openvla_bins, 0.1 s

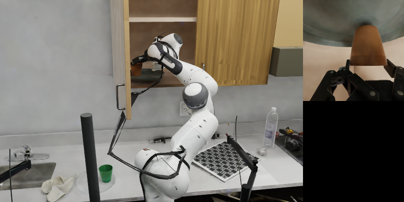R -94 -228 1633, -68 28 68, -63 24 -74, 77. Camera 907, 0 -95 -32

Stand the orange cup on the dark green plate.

128 130 128 128 128 128 105
